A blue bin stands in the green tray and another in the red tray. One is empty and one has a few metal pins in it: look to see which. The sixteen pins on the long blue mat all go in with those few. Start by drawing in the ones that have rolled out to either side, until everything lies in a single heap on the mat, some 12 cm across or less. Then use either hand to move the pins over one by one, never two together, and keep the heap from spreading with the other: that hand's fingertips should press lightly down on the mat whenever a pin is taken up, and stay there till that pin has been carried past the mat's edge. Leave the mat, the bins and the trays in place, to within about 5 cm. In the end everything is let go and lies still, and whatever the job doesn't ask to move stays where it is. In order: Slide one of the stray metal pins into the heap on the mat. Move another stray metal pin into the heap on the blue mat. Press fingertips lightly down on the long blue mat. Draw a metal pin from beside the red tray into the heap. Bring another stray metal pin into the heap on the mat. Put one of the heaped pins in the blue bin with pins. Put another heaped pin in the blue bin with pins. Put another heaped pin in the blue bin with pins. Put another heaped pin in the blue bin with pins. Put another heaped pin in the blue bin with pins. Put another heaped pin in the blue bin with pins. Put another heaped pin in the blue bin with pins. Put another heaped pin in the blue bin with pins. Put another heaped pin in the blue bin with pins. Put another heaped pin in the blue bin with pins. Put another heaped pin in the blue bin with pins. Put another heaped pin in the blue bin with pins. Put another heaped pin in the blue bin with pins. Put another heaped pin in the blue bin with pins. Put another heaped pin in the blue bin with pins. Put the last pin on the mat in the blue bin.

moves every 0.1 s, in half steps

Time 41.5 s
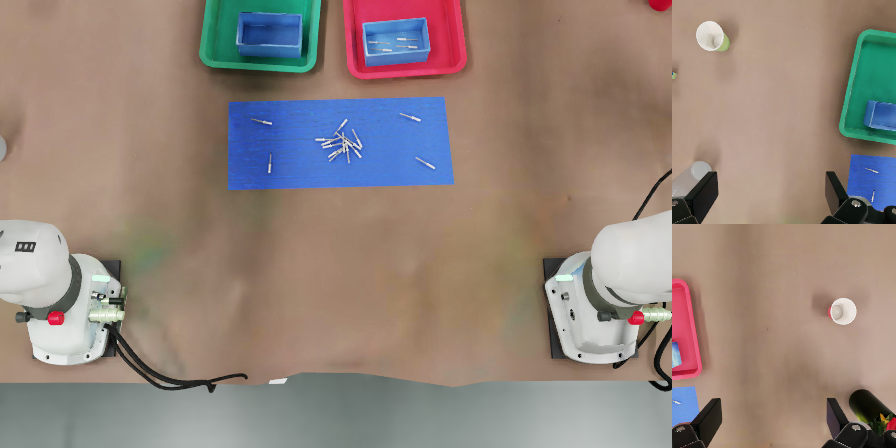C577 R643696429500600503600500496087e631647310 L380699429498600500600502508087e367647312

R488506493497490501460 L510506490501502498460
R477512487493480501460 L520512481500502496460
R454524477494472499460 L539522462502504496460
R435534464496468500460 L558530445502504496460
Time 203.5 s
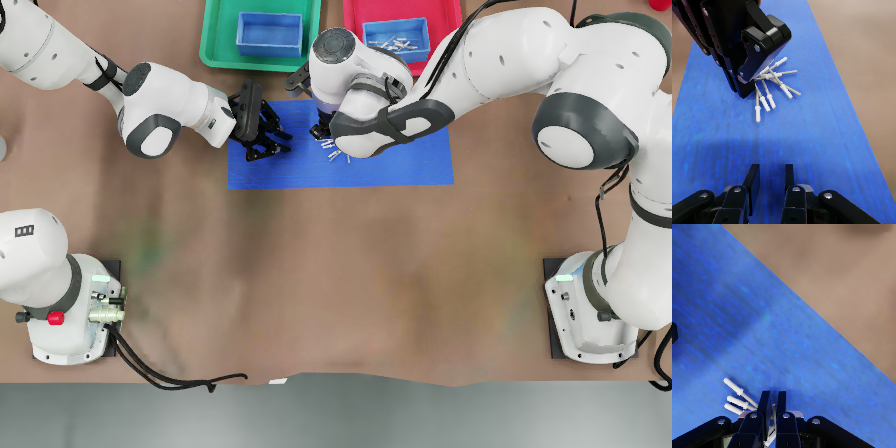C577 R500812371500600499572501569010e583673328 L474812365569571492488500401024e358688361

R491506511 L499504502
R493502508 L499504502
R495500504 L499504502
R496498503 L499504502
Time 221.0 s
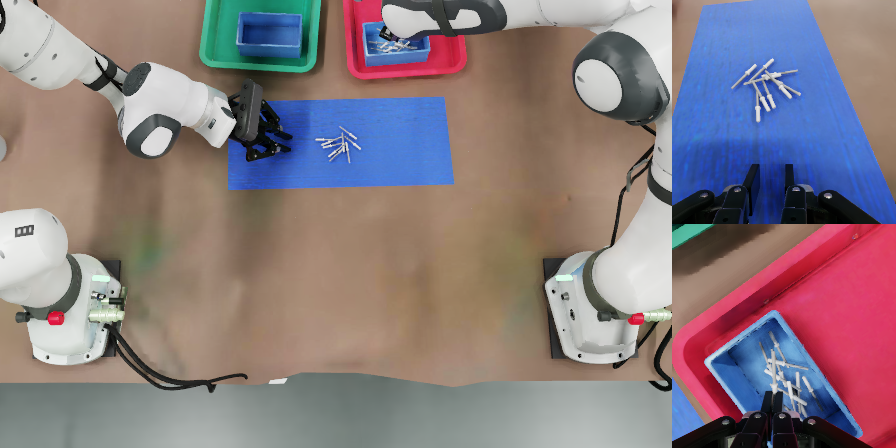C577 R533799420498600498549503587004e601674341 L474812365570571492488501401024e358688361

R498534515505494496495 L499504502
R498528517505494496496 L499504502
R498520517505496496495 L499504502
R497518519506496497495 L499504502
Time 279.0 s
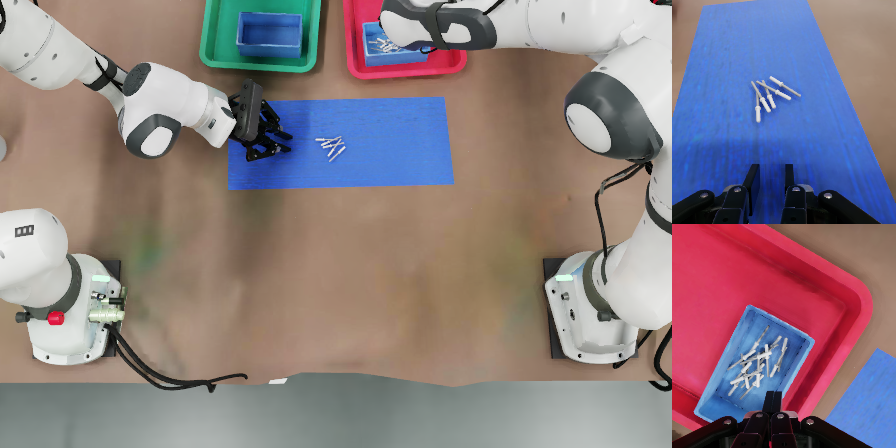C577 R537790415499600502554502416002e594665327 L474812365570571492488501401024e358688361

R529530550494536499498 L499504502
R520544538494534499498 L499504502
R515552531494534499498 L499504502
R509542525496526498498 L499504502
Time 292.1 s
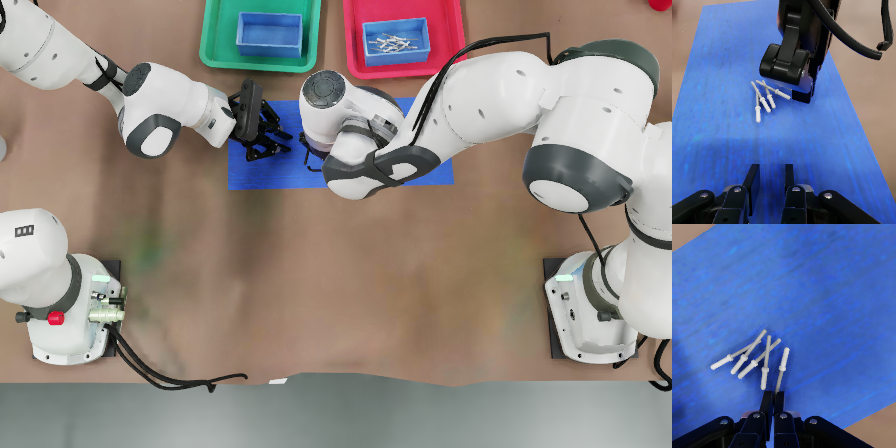C577 R496813353501600500588499453005e577670315 L474812365570571492488501401024e358688361

R495506502502502501493 L499504502
R494506503 L499504502
R494506503 L499504502
R494506503 L499504502
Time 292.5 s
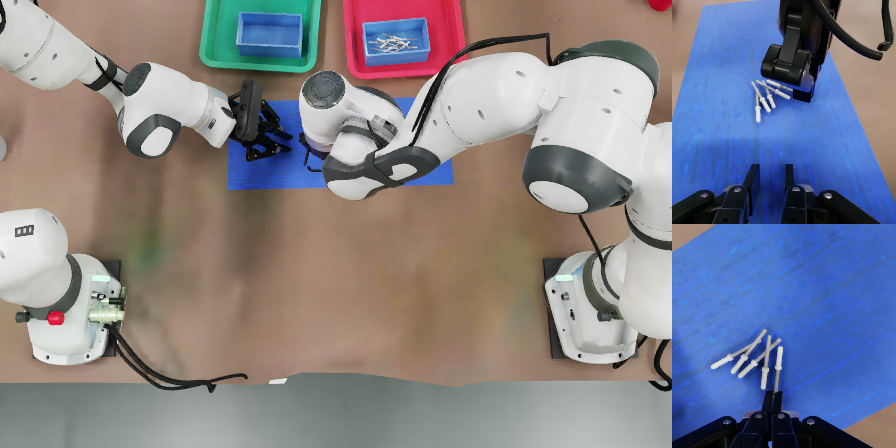C577 R496813353501600500588499453003e577670315 L474812365570571492488501401024e358688361

R494506503 L499504502
R494506503 L499504502
R494506503 L499504502
R494506503 L499504502
R500492500 L499504502
R504478497 L499504502
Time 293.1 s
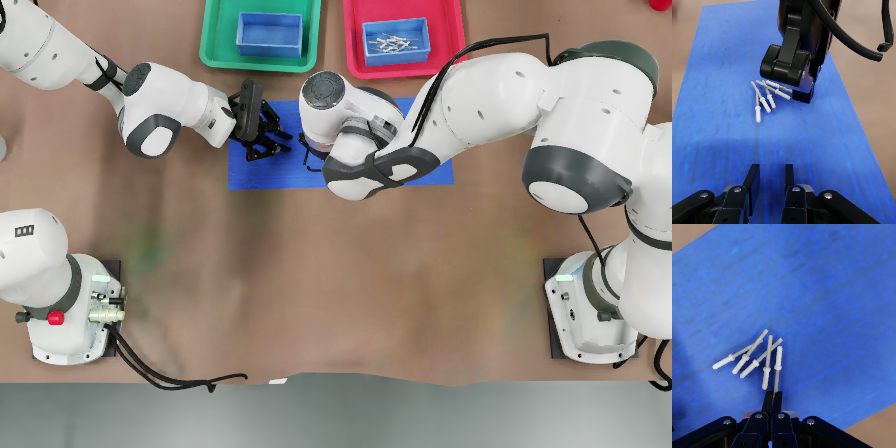C577 R496813353500600500588500452003e577670315 L474812365570571492488501401024e358688361

R506452497 L499504502
R507426495500504500497 L499504502
R519390515498512499497 L499504502
R534366533497518496497 L499504502
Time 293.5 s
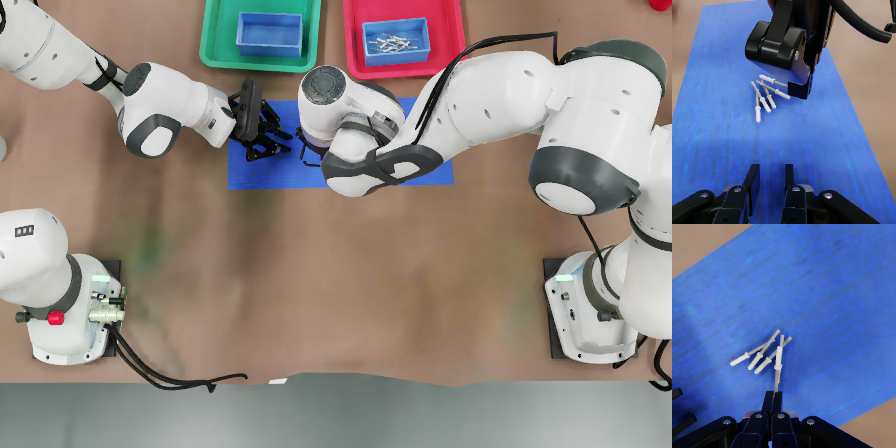C577 R494806356498600502587502450003e579667314 L474812365570571492488501401024e358688361

R551384553496520495497 L499504502
R560412565493522496497 L499504502
R562444569493522496497 L499504502
R553470545490516497497 L499504502
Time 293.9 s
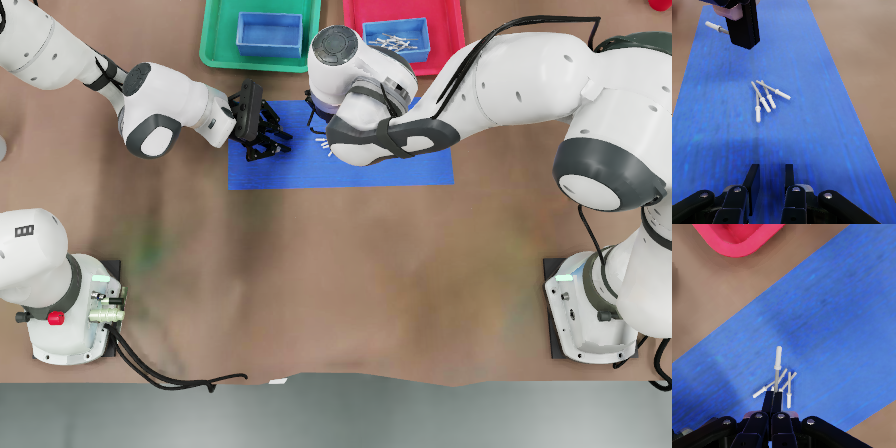C577 R500795368499600504581503442003e585663314 L474812365570571492488501401024e358688361

R547478544490514497497 L499504502
R544476545490512497497 L499504502
R546474557490514497497 L499504502
R538476544489510499497 L499504502
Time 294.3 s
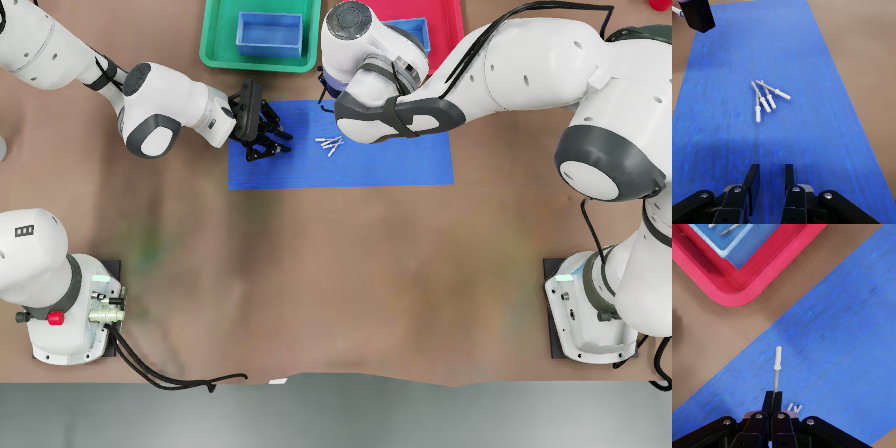C577 R506794378500600504576503435003e587663316 L474812365570571492488501401024e358688361

R537478548489510499497 L499504502
R537480553489510499497 L499504502
R539482562489512499497 L499504502
R531484547489508499497 L499504502
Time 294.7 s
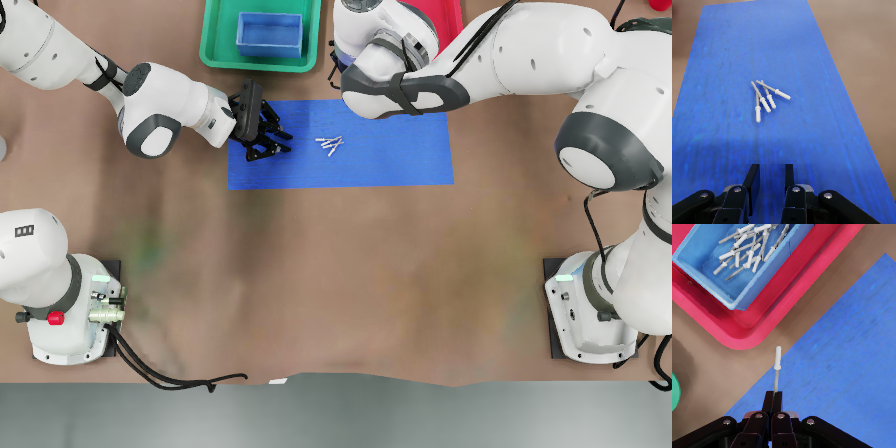C577 R512792389500600504571503430003e588663319 L474812365570571492488501401024e358688361

R531484551489508499497 L499504502
R532484554488510500497 L499504502
R536482563488512500497 L499504502
R530484549488508500497 L499504502
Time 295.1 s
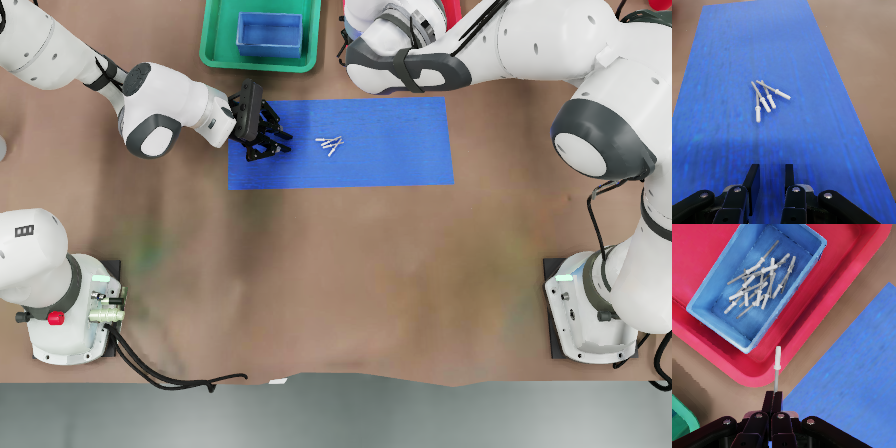C577 R517791399500600504566503425003e589665323 L474812365570571492488501401024e358688361

R531486551488508500497 L499504502
R529490555488508500497 L499504502
R533490564490510501497 L499504502
R526492549490508501497 L499504502
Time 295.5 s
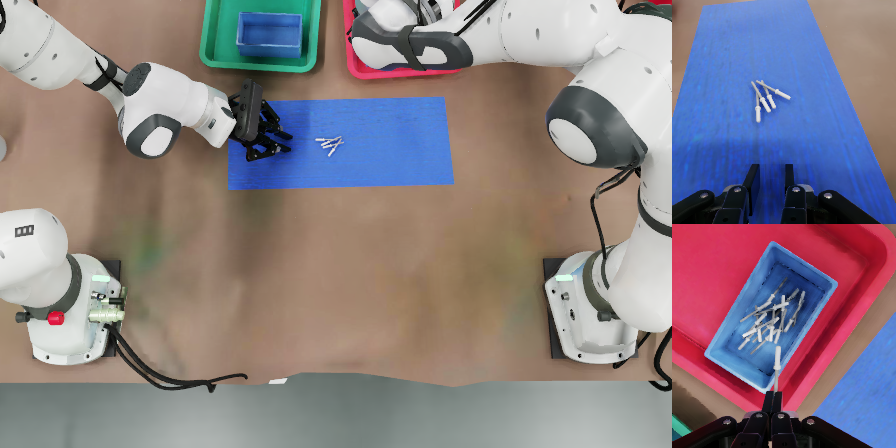C577 R522791410501600505561503421003e589668327 L474812365570571492488501401024e358688361

R526506549490508501497 L499504502
R524518548487510502497 L499504502
R523526549487510502497 L499504502
R518522537487508502497 L499504502
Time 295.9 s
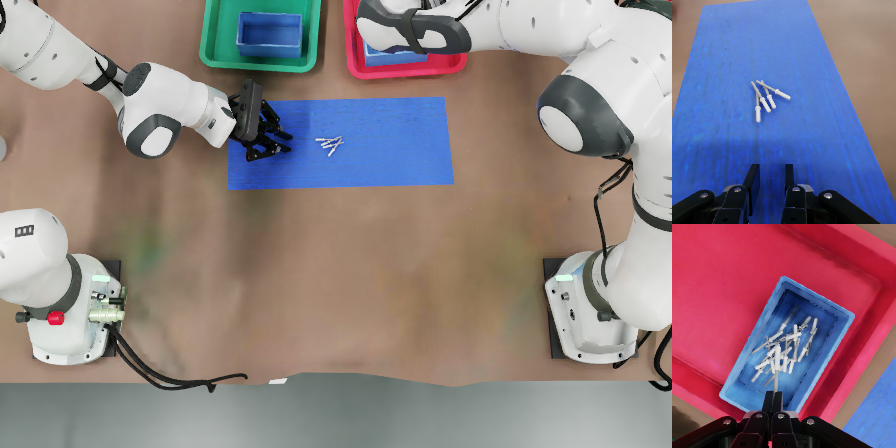C577 R526794419501600505556503417003e588672331 L474812365570571492488501401024e358688361

R510528519489506503497 L499504502
R501530503489504503497 L499504502
R495530493489504503497 L499504502
R493526492491502504497 L499504502
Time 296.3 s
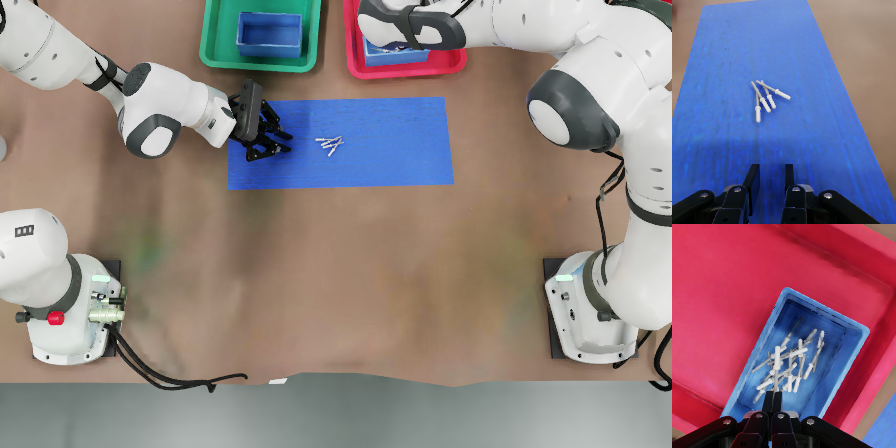C577 R528800422502600503554501416003e587676334 L474812365570571492488501401024e358688361

R492520493493504505497 L499504502
R494514494493504505497 L499504502
R494504494493504505497 L499504502
R495502493493504505497 L499504502
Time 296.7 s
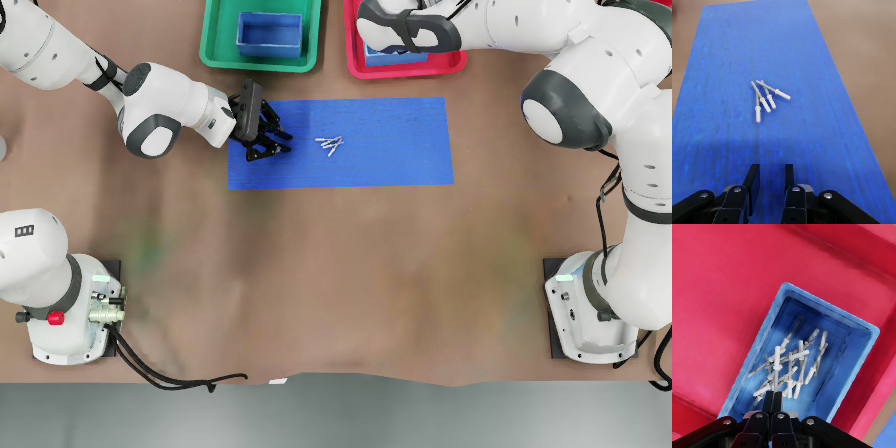C577 R528804422502600502553501415003e586678336 L474812365570571492488501401024e358688361

R495502493493502505497 L499504502
R495506493494502503497 L499504502
R495506493495502504497 L499504502
R494502494495502504497 L499504502
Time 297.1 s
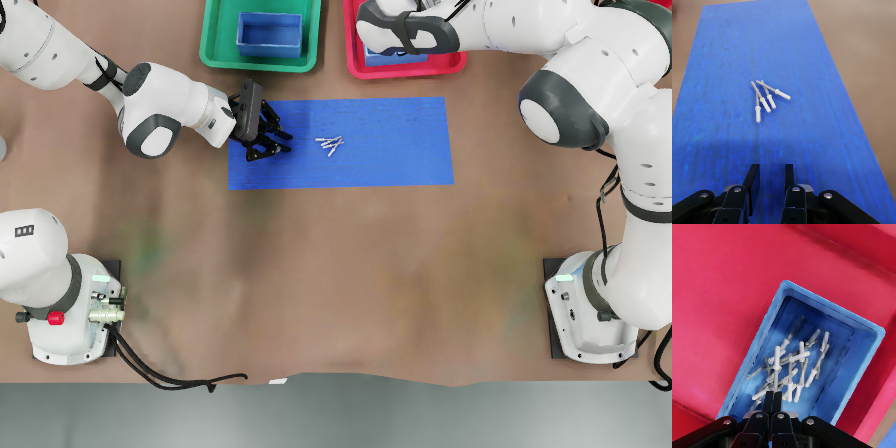C577 R528806422502600503553501415003e586679336 L474812365570571492488501401024e358688361

R495496493494502503497 L499504502
R495492493493502505497 L499504502
R495488493493502505497 L499504502
R496488491493502505497 L499504502
R496488491493502505497 L499504502
R496488491494502503497 L499504502
R496488491494502503497 L499504502
R496488491494502503497 L499504502
R496488491494502503497 L499504502
R496490491494502503497 L499504502
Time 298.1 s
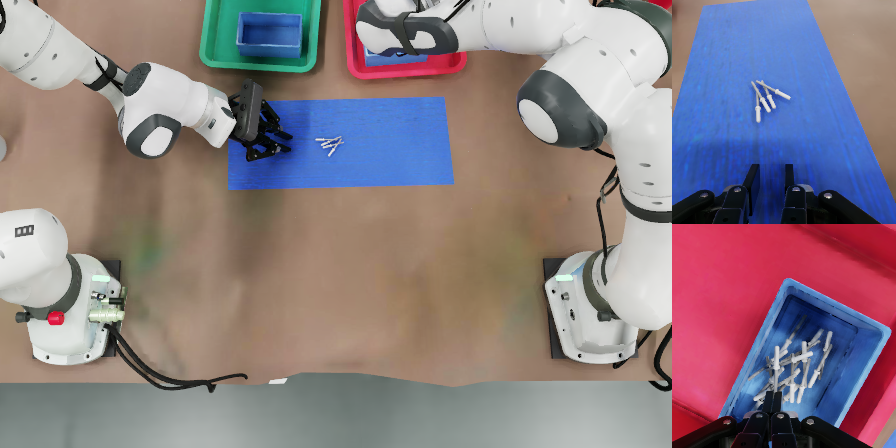C577 R527807422501600503553501415003e585680336 L474812365570571492488501401024e358688361

R497490489494502503497 L499504502
R500492488494500503497 L499504502
R501492489495500502497 L499504502
R501492489495500502497 L499504502
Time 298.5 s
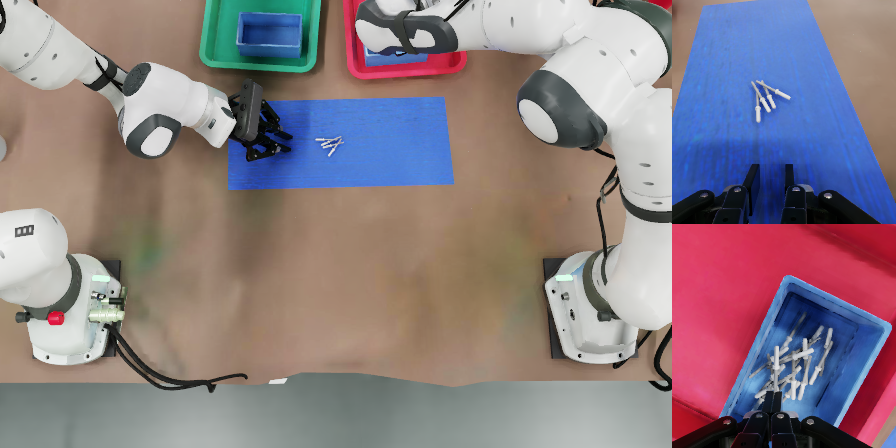C577 R527807422501600502552502415003e585680336 L474812365570571492488501401024e358688361

R503492490495500502497 L499504502
R503492490495500502497 L499504502
R503492490495500502497 L499504502
R503492490 L499504502
R503492490 L499504502
R503492490 L499504502
R502492492 L499504502
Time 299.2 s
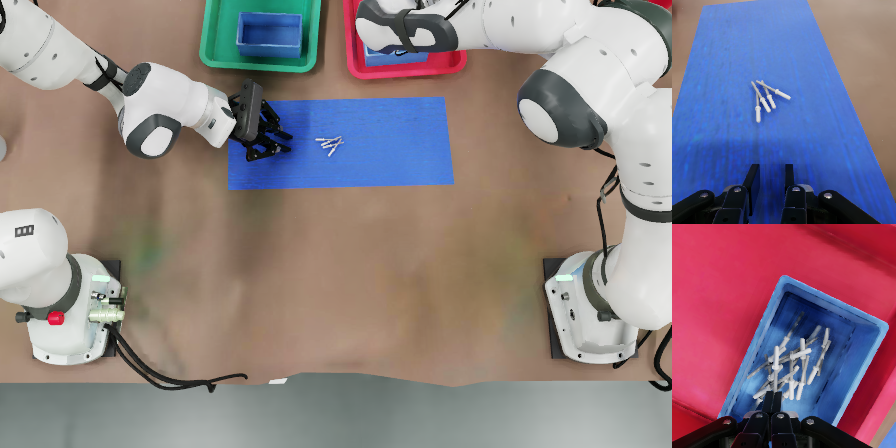C577 R527807422500600501551501414003e585680337 L474812365570571492488501401024e358688361

R499492493 L499504502
R499492493 L499504502
R498494495 L499504502
R500494496 L499504502
R500496496 L499504502
R500496496 L499504502
R500496496 L499504502
R500496496 L499504502
R500496496 L499504502
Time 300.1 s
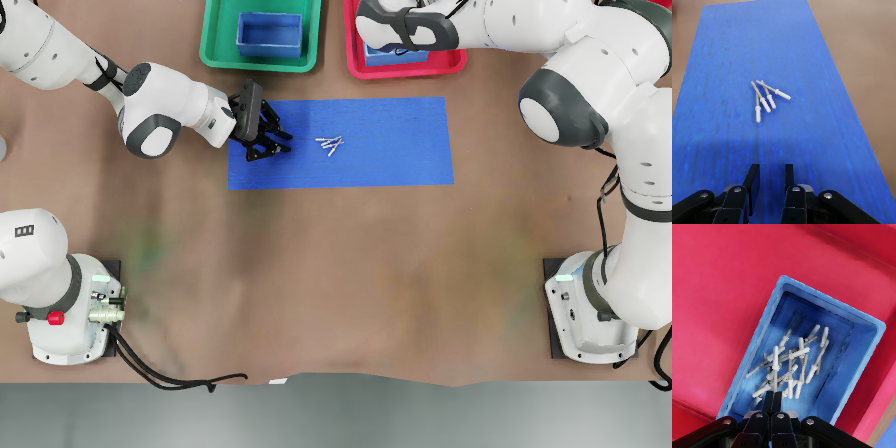C577 R527806421500600500551500414003e586679337 L474812365570571492488501401024e358688361

R500496496 L499504502
R500496496 L499504502
R500498496 L499504502
R502498496 L499504502
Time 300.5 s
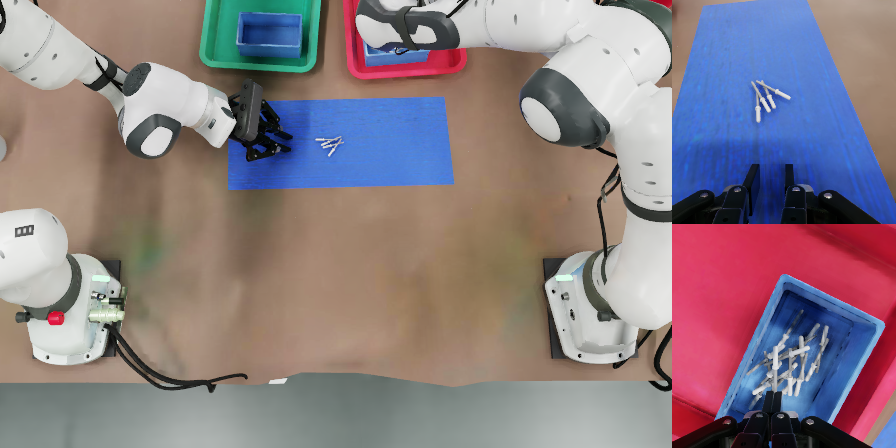C577 R527806421500600500552500415002e586679337 L474812365570571492488501401024e358688361

R502500496 L499504502
R504500497 L499504502
R504502497 L499504502
R504502497 L499504502
R504502497 L499504502
R502502496500500500514 L499504502
R502502496500500500510 L499504502
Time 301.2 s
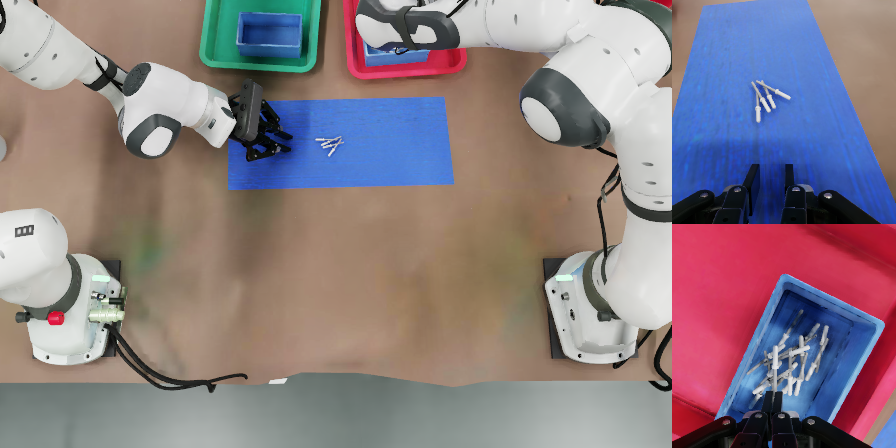C577 R527806421500600500552500415008e586679337 L474812365570571492488501401024e358688361

R502502496500500500509 L499504502
L499504502
L499504502
L499504502
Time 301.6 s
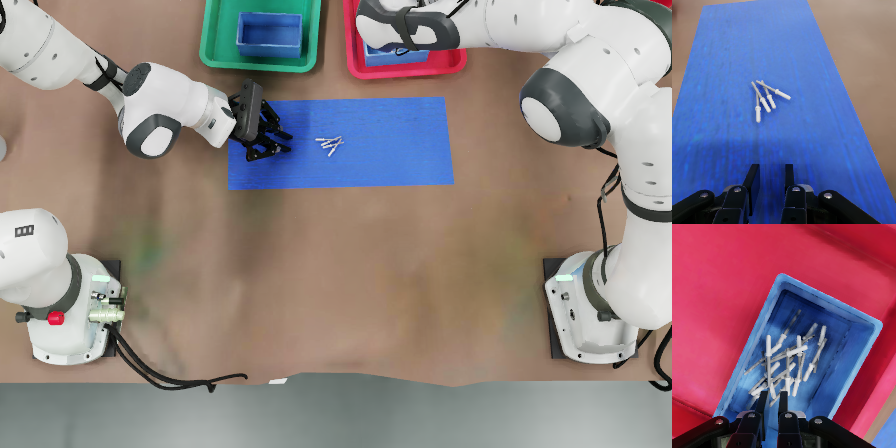C577 R527806421500600500552500415012e586679336 L474812365570571492488501401024e358688361

L499504502
L499504502
L499504502
L499504502
L499504502
R499486502 L499504502
R500470500 L499504502
R502436496500496500500 L499504502
R505406491500492500500 L499504502
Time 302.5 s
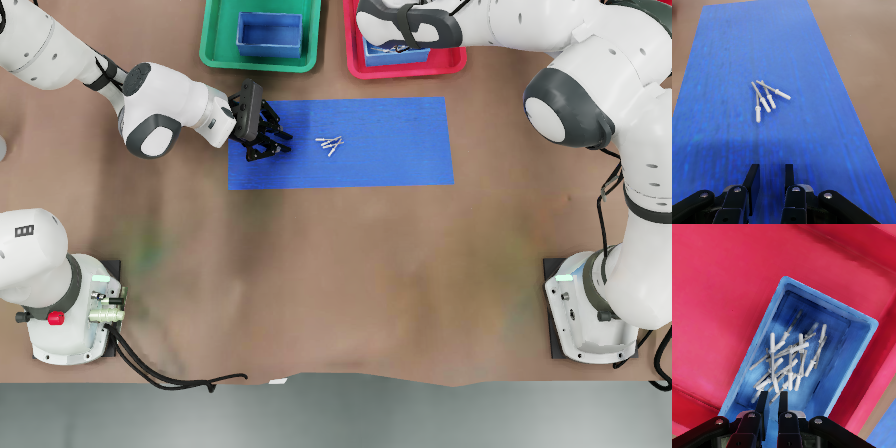C577 R526801421499600500553501415012e587677335 L474812365570571492488501401024e358688361

R495408463499490497500 L499504502
R486422438499488497500 L499504502
R478444419497488496500 L499504502
R473474408498488495500 L499504502
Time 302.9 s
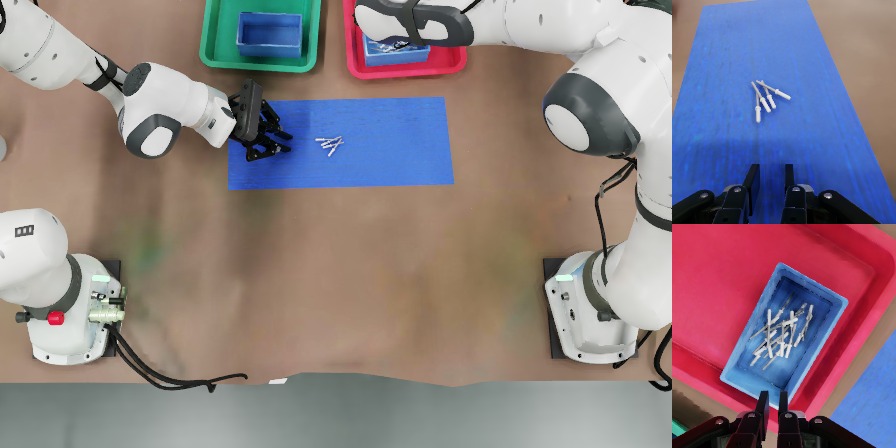C577 R522789414497600500557501418012e590669330 L474812365570571492488501401024e358688361

R472492407499488493500 L499504502
R472504407501488494500 L499504502
R483506436503492495500 L499504502
R480506441506494494500 L499504502
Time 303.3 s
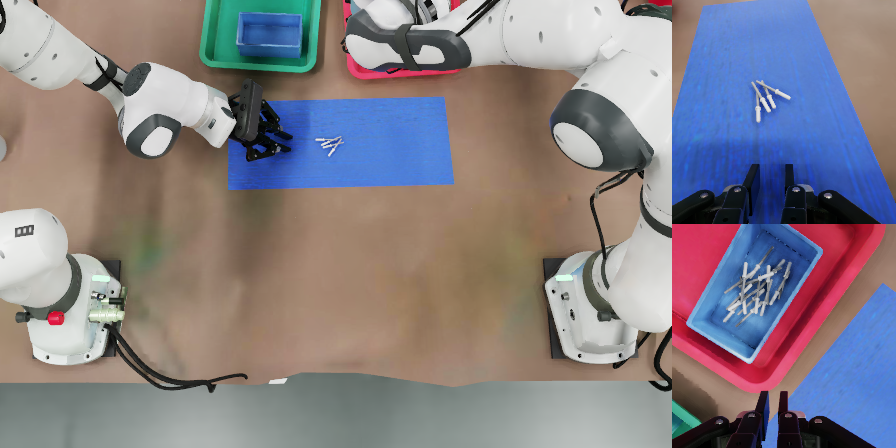C577 R517790400498600497563499423012e589666324 L474812365570571492488501401024e358688361

R477508442507494495500 L499504502
R469510432506494497500 L499504502
R474508447506496497500 L499504502
R472508443506496497500 L499504502
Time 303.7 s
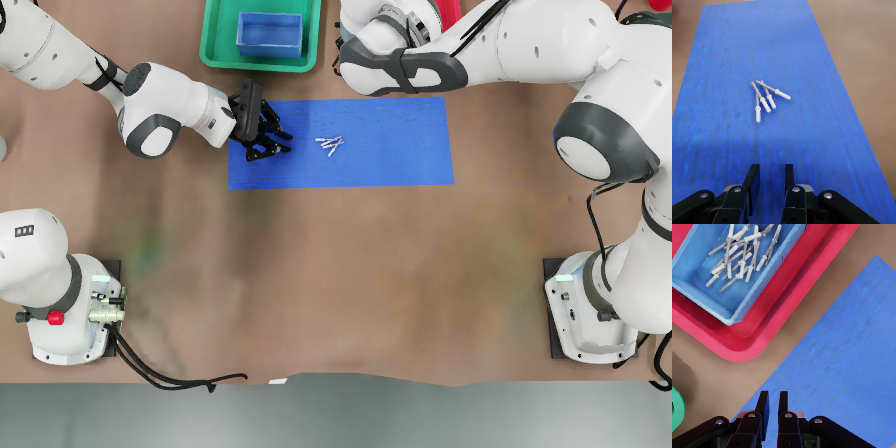C577 R512791389499600497567499426012e588664321 L474812365570571492488501401024e358688361

R471506441506496497500 L499504502
R466508433506496497500 L499504502
R472506448506498497500 L499504502
R471506445508496498500 L499504502
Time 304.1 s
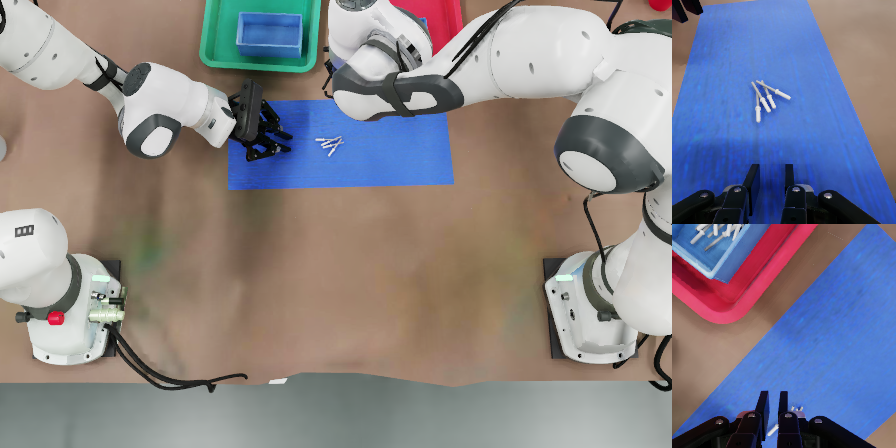C577 R507792379499600497571498429012e587663318 L474812365570571492488501401024e358688361

R469508444508496498500 L499504502
R463510434508494498500 L499504502
R471506450506496497500 L499504502
R468510446506496497500 L499504502
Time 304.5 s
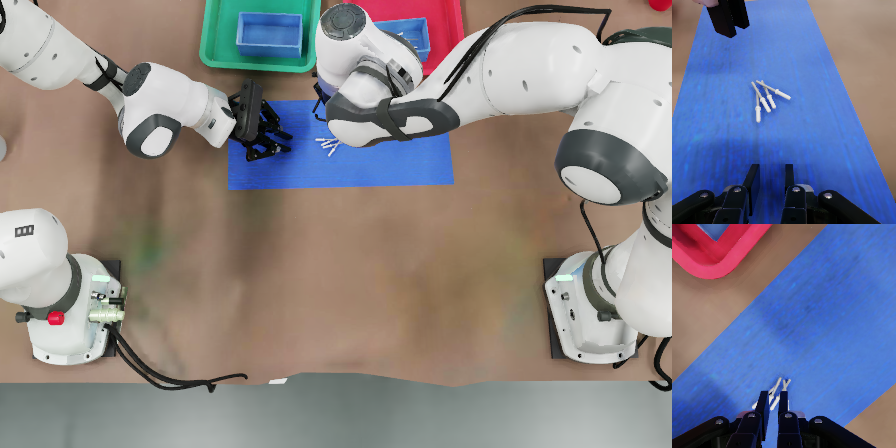C577 R502794368499600497574498433012e586662315 L474812365570571492488501401024e358688361

R466514445506496497500 L499504502
R461520438507496499500 L499504502
R469516453507498499500 L499504502
R477536471507496499500 L499504502
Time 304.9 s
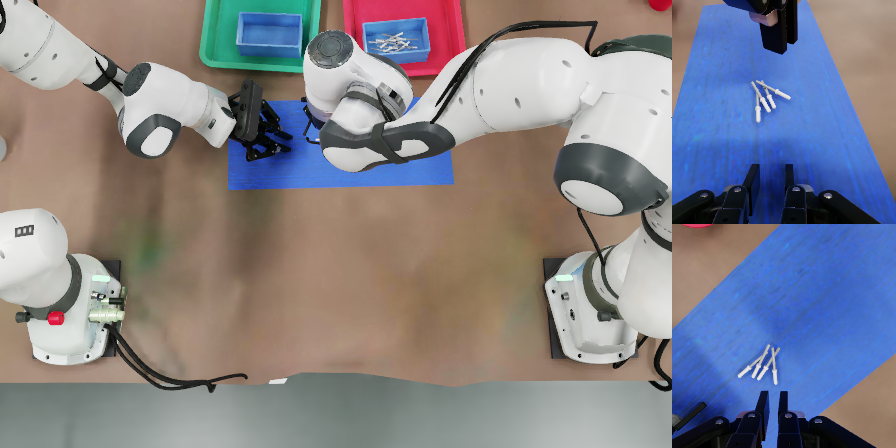C577 R498796358499600497577499436012e584663312 L474812365570571492488501401024e358688361

R485552490507496499500 L499504502
R488562500505496498500 L499504502
R486562504505496498500 L499504502
R484558507505498498500 L499504502
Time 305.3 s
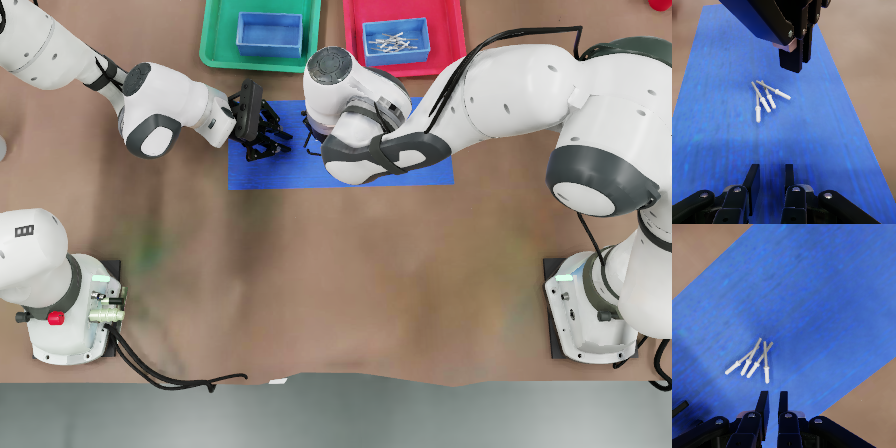C577 R498802355500600497579499438012e582664313 L474812365570571492488501401024e358688361

R484550512505498498500 L499504502
R483544514505498498500 L499504502
R485532515505500498500 L499504502
R482528515505500498500 L499504502
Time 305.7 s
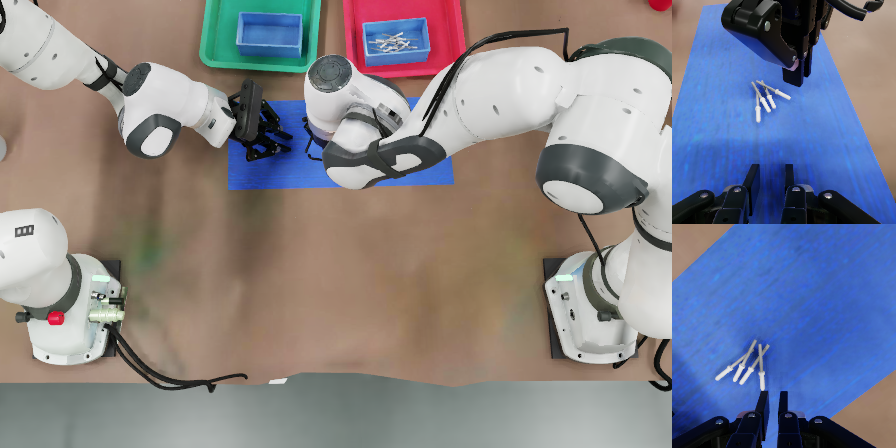C577 R498807355500600497579498439012e580666314 L474812365570571492488501401024e358688361

R482524515507500499500 L499504502
R481524517507500499500 L499504502
R481526517507500499500 L499504502
R484526516 L499504502
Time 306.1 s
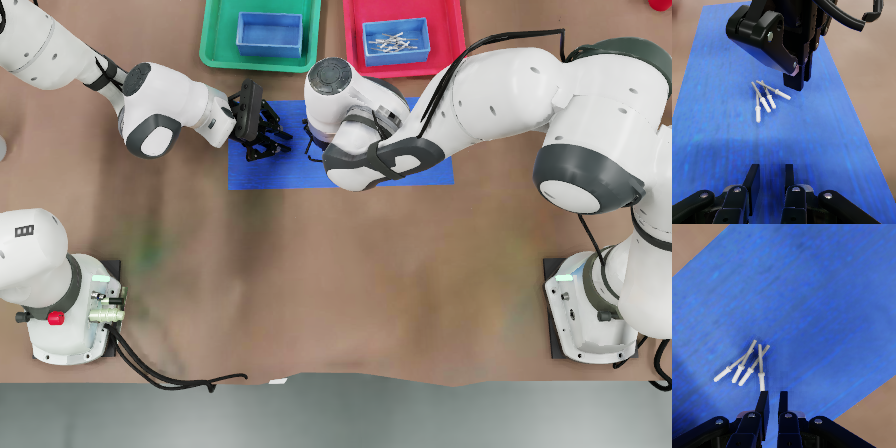C577 R498808355500600498579499439012e579667314 L474812365570571492488501401024e358688361

R484526516 L499504502
R484524516 L499504502
R484524516 L499504502
R483522518 L499504502
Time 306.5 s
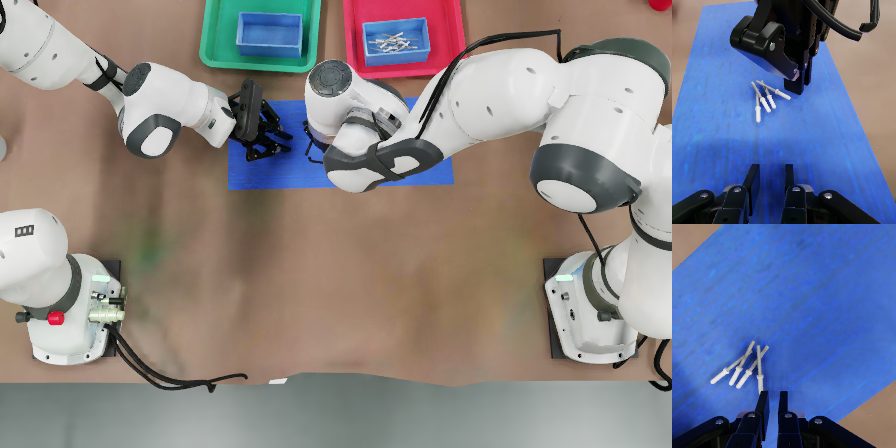C577 R498810355500600498579499439012e579668314 L474812365570571492488501401024e358688361

R483522518 L499504502
R483520518 L499504502
R483518518 L499504502
R483516518 L499504502
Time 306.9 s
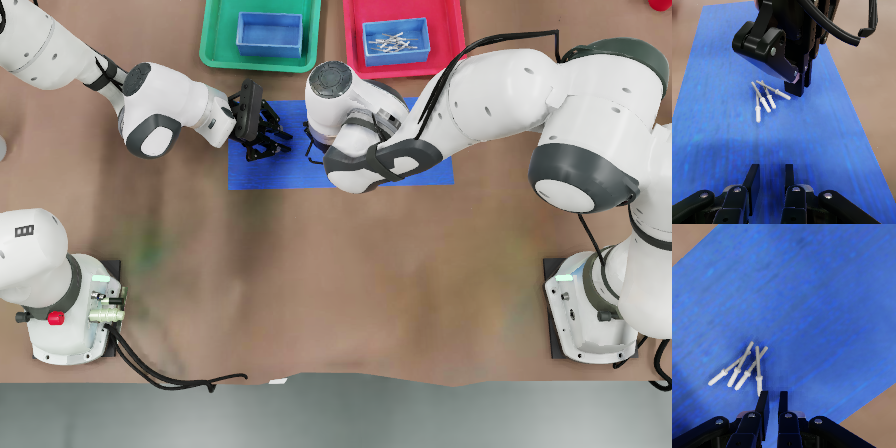C577 R498810355500600498580499439012e578668315 L474812365570571492488501401024e358688361

R483514518 L499504502
R484514516 L499504502
R486510513 L499504502
R491506509 L499504502
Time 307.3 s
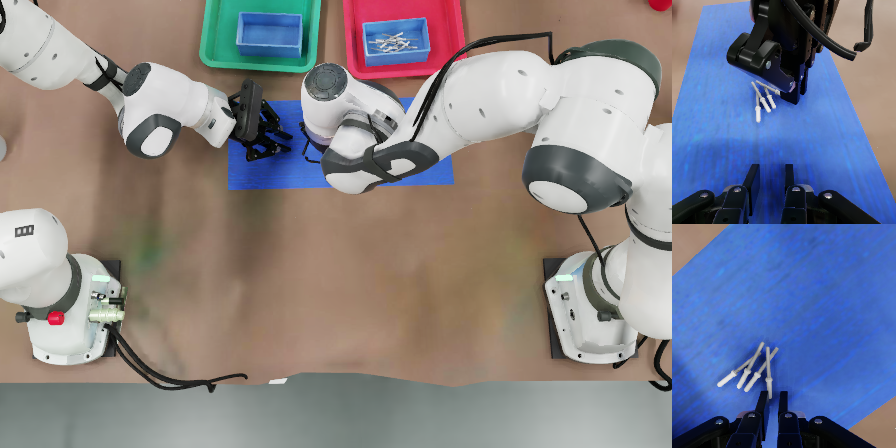C577 R496812356500600500580500440012e577670315 L474812365570571492488501401024e358688361

R496506507 L499504502
R499504506 L499504502
R500502504 L499504502
R500500504 L499504502
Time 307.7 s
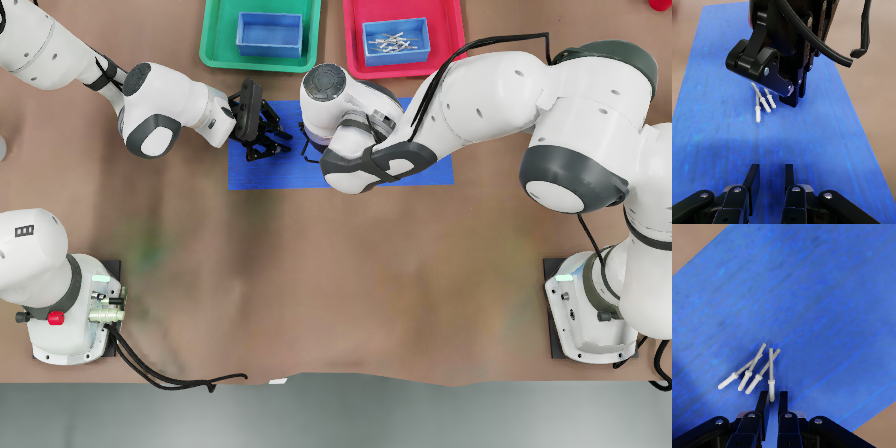C577 R496812357500600500580500439012e576670315 L474812365570571492488501401024e358688361

L499504502
L499504502
L499504502
L499504502
L499504502
L499504502
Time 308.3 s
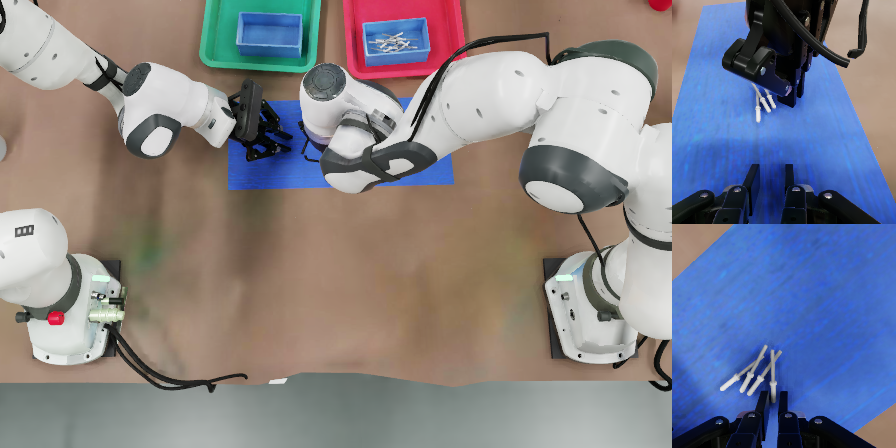C577 R496812357500600500579500439012e576670315 L474812365570571492488501401024e358688361

L499504502
L499504502
R500502500 L499504502
L499504502
R500502500498500499487 L499504502
R500502500498500499487 L499504502
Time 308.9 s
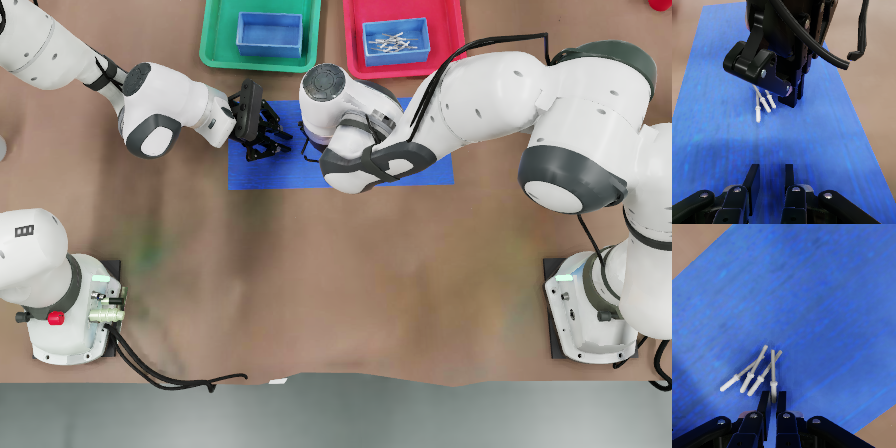C577 R496812357500600500579500439007e576671315 L474812365570571492488501401024e358688361

R501500498498500499490 L499504502
L499504502
L499504502
L499504502
L499504502
L499504502
L499504502
L499504502
R506486497 L499504502
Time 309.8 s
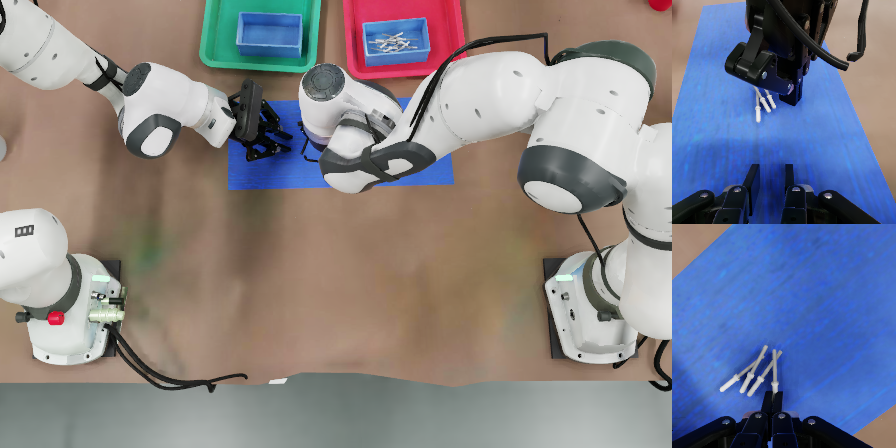C577 R496813357500600500579500439004e576671315 L474812365570571492488501401024e358688361

R510472494 L499504502
R508446493 L499504502
R507420495499502502496 L499504502
R519392515499508502496 L499504502
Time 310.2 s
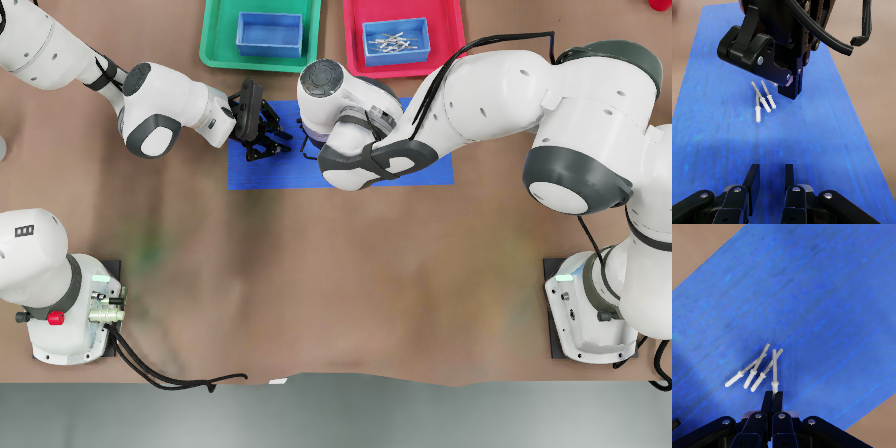C577 R496808358501600500579499439004e578669314 L474812365570571492488501401024e358688361

R533376536499512502496 L499504502
R546400557499514502496 L499504502
R556430572499516502496 L499504502
R559460576496514503496 L499504502
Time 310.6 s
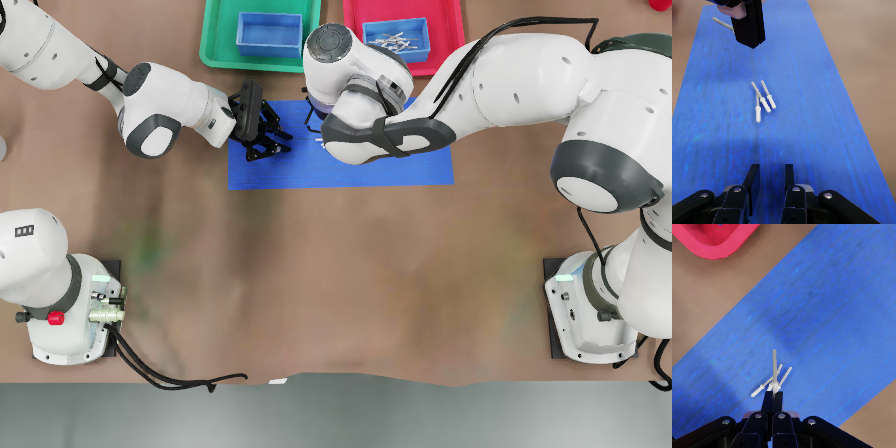C577 R500794367501600502574500433004e584663313 L474812365570571492488501401024e358688361

R544484552496508503496 L499504502
R541488550496506503496 L499504502
R538486555496506503496 L499504502
R541484566496506503496 L499504502
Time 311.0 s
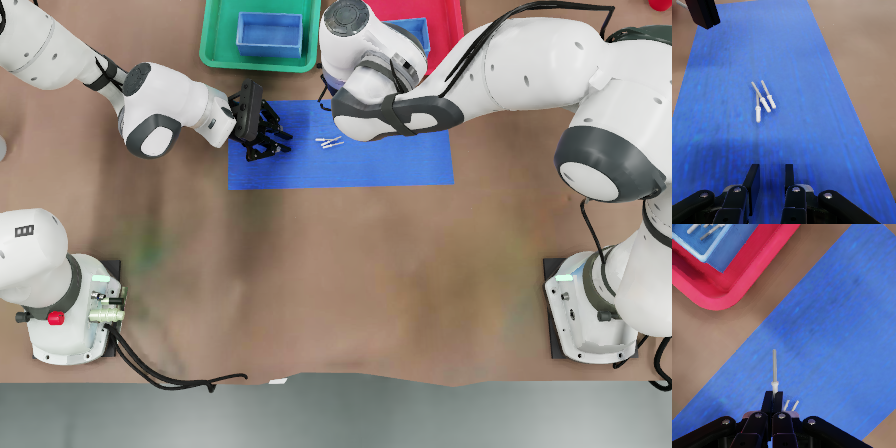C577 R507793377501600502570500429004e587663316 L474812365570571492488501401024e358688361

R533484552496504503496 L499504502
R533486560496504503496 L499504502
R532488561496504503496 L499504502
R535488572495506504496 L499504502
